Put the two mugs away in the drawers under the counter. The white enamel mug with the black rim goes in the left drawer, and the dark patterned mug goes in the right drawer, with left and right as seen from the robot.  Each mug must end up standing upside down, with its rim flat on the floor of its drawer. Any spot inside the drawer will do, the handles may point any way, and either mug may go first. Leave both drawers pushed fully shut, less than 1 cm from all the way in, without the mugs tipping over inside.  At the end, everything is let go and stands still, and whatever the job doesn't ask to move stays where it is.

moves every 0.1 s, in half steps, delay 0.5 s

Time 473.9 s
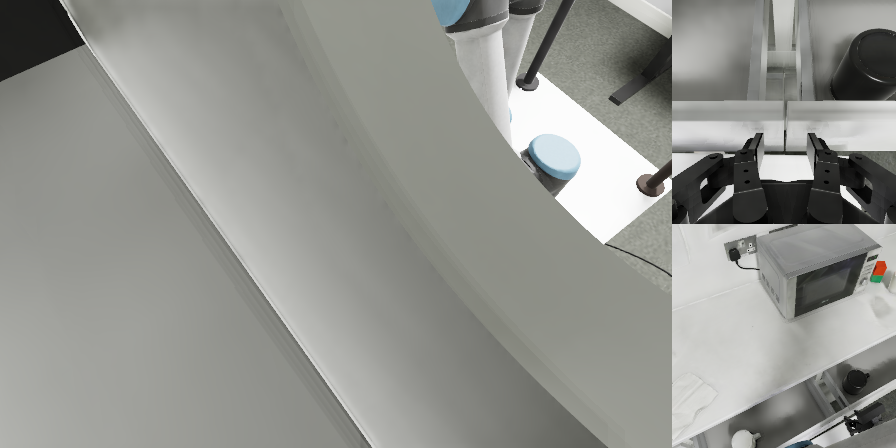C563 R529785429455582465440500580040

R475500479
R467500472
R462500469
R455500463
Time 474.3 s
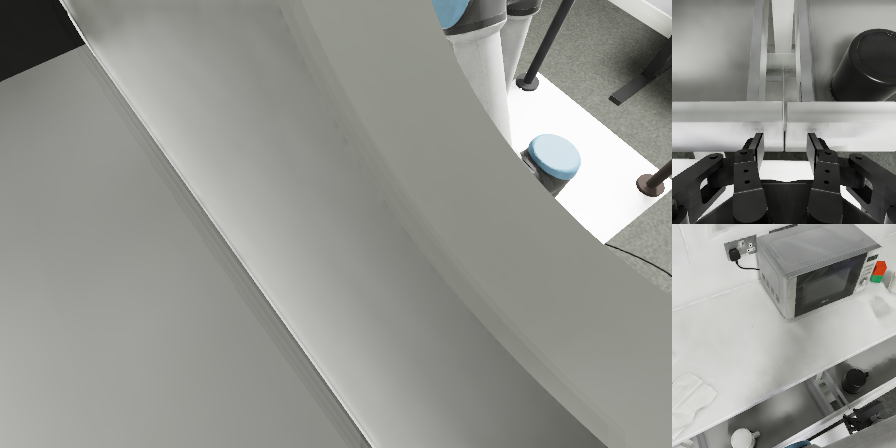C563 R527785427455582466440500580040

R450500460
R445500457
R445500455
R442500453
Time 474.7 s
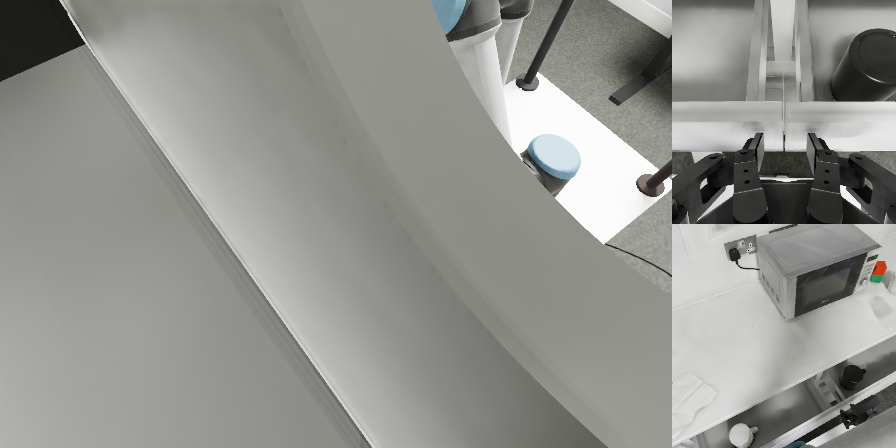C563 R522785424455582466440500580040

R442500453
R443500455
R445500455
R450500460
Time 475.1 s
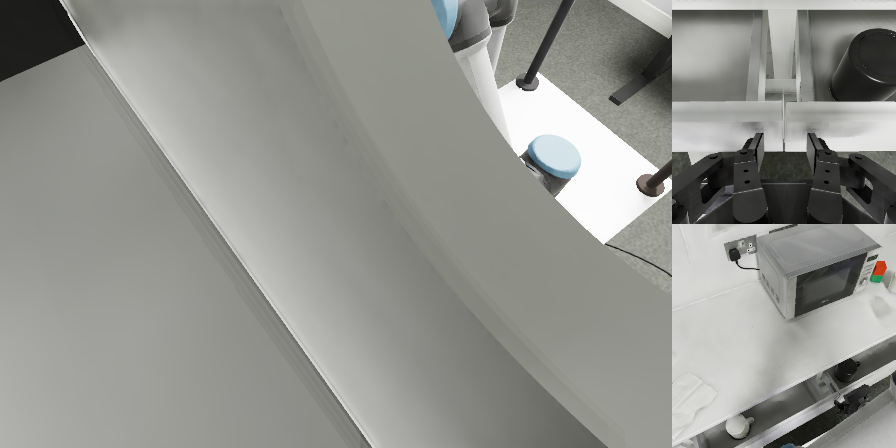C563 R513785417455582466440500580040

R455500463
R465500473
R472500476
R482502484
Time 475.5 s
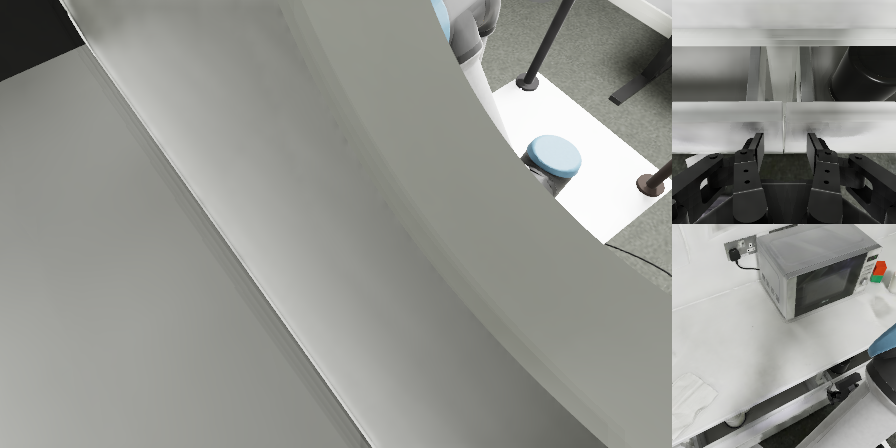C563 R503785409455582466440500580040

R487502487
R494502493
R497500497
hold
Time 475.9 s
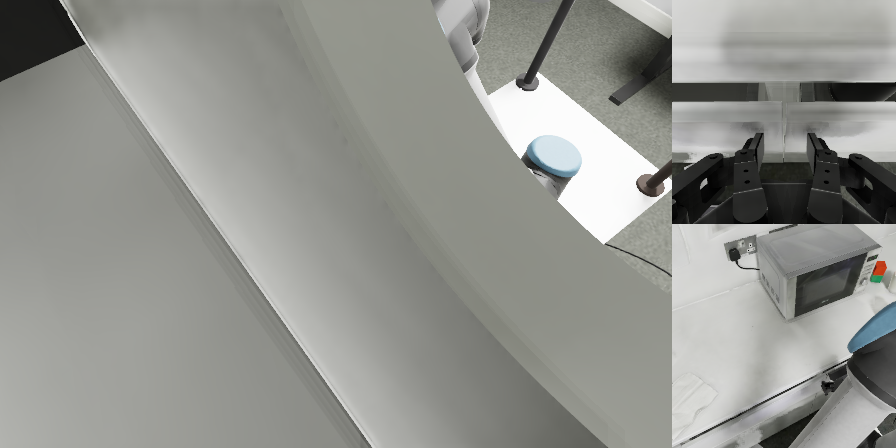C563 R497784404455582465440500580040

hold
R517488511500500500515
R534474523500500500515
R547464535500500502528
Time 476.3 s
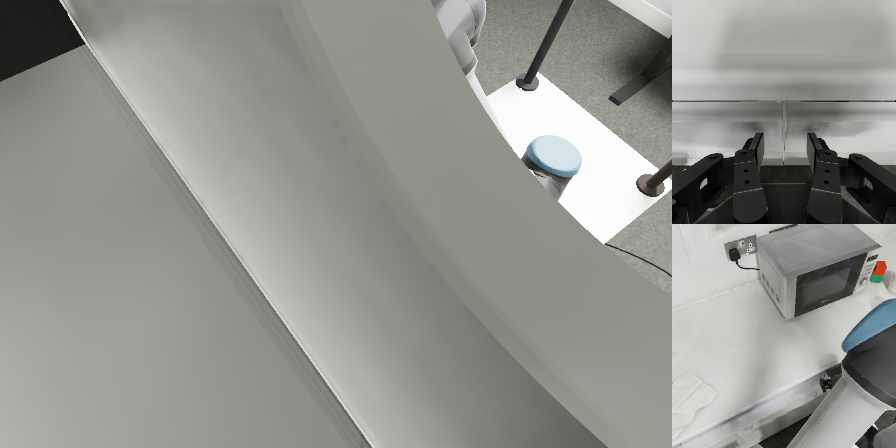C563 R495785403455582466440500580040

R547462537500500502516
R530474524500500500513
R513486511
hold
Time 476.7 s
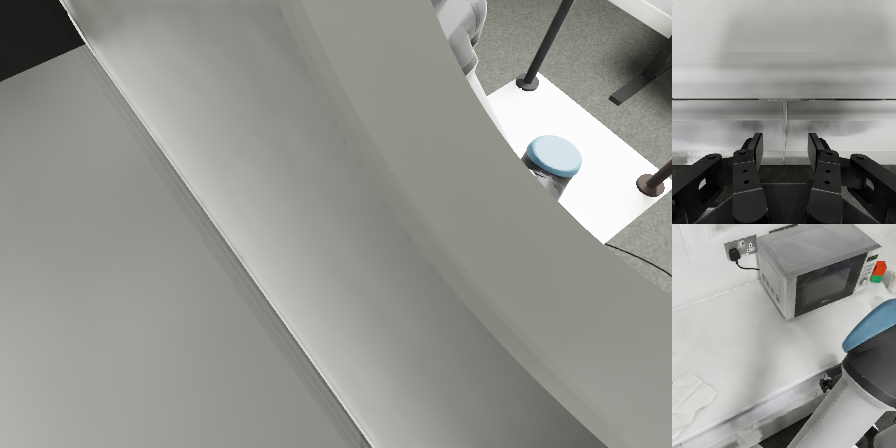C563 R498783404455582465440500580054

hold
hold
hold
hold
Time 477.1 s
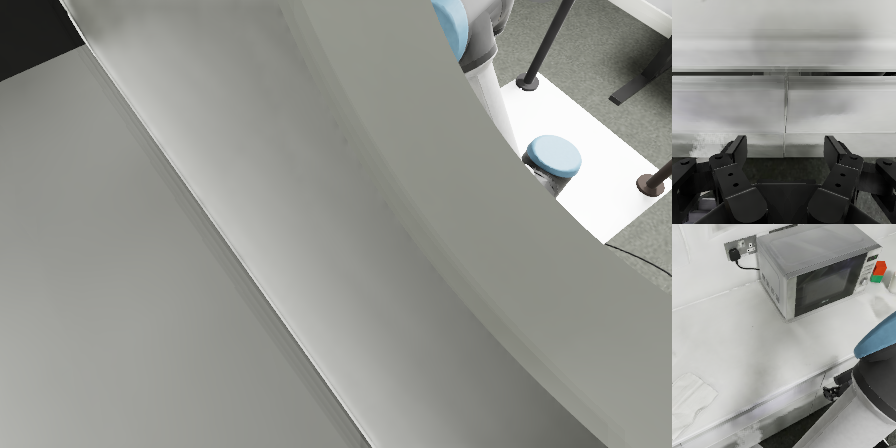C563 R504778409455582465440501580069

hold
hold
hold
hold
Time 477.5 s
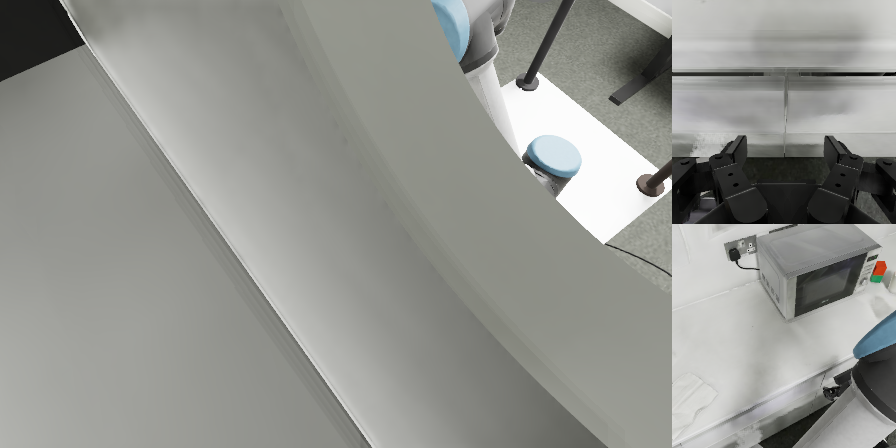C563 R503778409455582465440500580069

hold
hold
hold
hold
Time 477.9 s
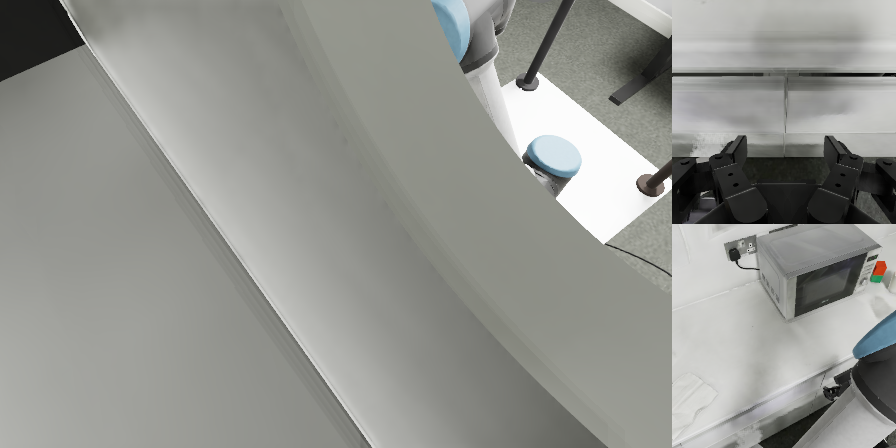C563 R503778409455582465440500580069

done
